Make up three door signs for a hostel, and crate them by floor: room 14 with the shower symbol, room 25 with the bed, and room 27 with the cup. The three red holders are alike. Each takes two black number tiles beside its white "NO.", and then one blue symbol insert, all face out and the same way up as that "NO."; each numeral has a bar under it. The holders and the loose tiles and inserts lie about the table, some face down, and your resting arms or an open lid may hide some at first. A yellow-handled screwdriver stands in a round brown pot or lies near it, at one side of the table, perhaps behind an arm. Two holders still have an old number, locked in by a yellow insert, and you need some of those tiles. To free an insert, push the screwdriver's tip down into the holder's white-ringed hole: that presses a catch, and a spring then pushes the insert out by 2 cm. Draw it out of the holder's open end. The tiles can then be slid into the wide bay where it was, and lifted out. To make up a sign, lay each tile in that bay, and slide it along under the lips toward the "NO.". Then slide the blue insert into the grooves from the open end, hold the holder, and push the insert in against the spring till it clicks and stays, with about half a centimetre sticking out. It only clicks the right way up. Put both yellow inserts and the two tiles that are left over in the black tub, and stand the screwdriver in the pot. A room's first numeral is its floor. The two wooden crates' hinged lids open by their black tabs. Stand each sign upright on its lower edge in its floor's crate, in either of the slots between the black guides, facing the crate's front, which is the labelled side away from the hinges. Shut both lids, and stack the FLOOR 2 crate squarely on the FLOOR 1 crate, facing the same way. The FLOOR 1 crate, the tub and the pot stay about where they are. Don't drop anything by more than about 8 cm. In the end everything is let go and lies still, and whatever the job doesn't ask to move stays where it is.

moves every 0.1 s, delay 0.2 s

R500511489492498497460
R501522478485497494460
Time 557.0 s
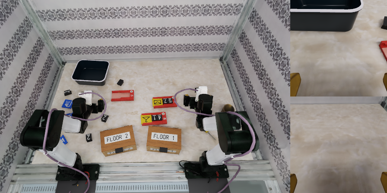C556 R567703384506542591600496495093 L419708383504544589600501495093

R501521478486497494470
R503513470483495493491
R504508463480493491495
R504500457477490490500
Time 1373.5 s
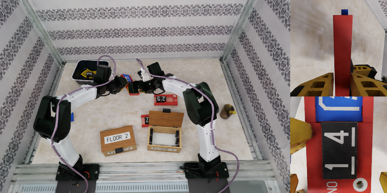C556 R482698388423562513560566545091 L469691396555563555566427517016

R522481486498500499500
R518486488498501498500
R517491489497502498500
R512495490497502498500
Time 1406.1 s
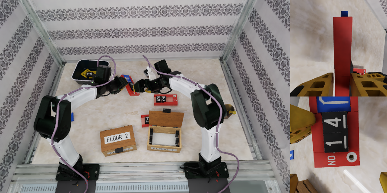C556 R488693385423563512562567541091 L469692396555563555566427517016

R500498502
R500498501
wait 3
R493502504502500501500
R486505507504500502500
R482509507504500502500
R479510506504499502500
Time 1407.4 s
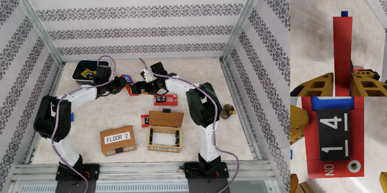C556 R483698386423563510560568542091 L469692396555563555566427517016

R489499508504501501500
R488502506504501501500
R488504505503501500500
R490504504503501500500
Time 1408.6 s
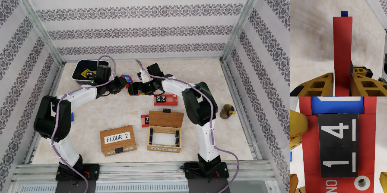C556 R478700387422562511559568544091 L469692396555563555566427517016

R501502502
R501502501
hold
hold
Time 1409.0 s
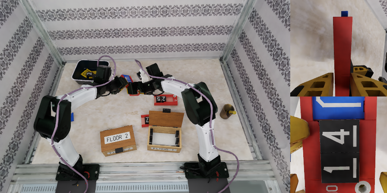C556 R478700388422562513560567544091 L469692396555563555566427517016

hold
R501500499500500500469
R501500499500500500469
R501500499500500500484
R500500499500500500490
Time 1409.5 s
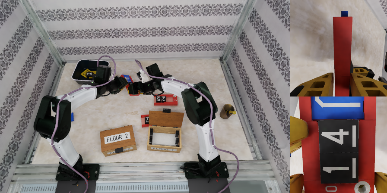C556 R478700388422562513560566544070 L469692396555563555566427517016

R500500499500500500490
R500500499500500500490
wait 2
L500500500500500501522
L500500500500500500522
L499501499499500501515
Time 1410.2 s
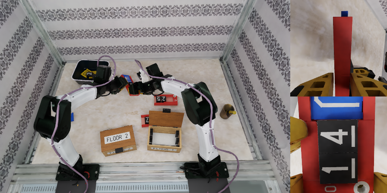C556 R478700388423562513560566544070 L469692396555563555566427517022

L498507496
L498509495496500501500
L498509495497500501500
R499498499 L491506488495500502500
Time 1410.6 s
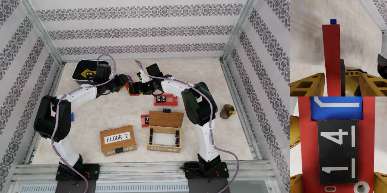C556 R478700388423562513561566543070 L469690398556561557566426515036

R499498499 L485504482494501503500
R499498500 L479495476494500503500
R499498500 L477485473497501502500
R499498500 L476482473
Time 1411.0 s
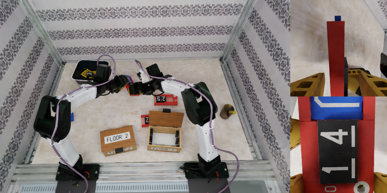C556 R478700388423562513561566543070 L468690396555564554566428518036

R499498500 L481489477
R499498500 L484496481499500502508
R499498500 L486500484499500502508
R499498500 L487500486499499502500
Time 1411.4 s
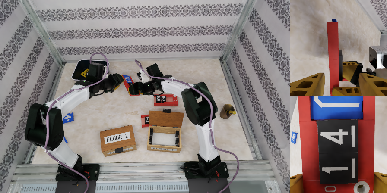C556 R478700387423562513561566543070 L463682392554562557566427517040

R500498500 L491501491
R500498500 L496505493
R500498500 L498510494
R500498500 L500512496499501502500
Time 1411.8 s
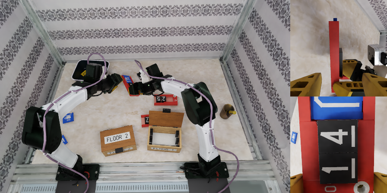C556 R478700387423562513561566543070 L462681391554562557566426517044

R500498500 L501514497
R500498500 L500514498
R500498500 L500514498
R500498500 L500514498
R500498500 L500514497
R500498500 L500514497
R500498500 L500513497
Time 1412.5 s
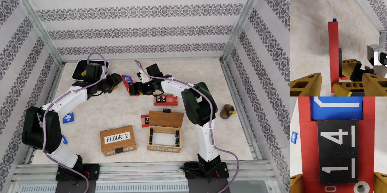C556 R478700387423562513561566543070 L462681391554561557566426517044

R500498500 L499508499
L499503501
R500498500
hold
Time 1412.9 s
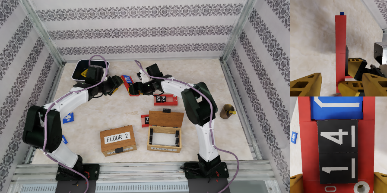C556 R478700387423562513561566543070 L462684390554563556566427518044

hold
hold
hold
hold
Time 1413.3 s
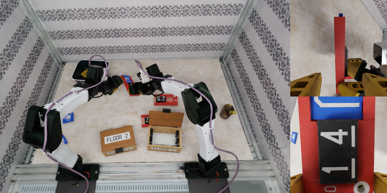C556 R478700387423562513561566544070 L462684390554563556567427517044

L505504504
L509507510500500498500
L513511512
L513508512
L512502512501500497500
L511498511501499497500
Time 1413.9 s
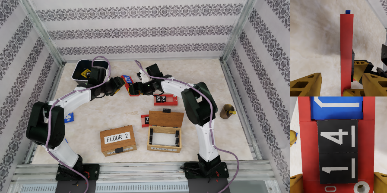C556 R478700387423562513561566544070 L464690391554564555568428518044

L508495510501499497500
L508492510501499497500
L508490511502499497500
L508491512502498497500
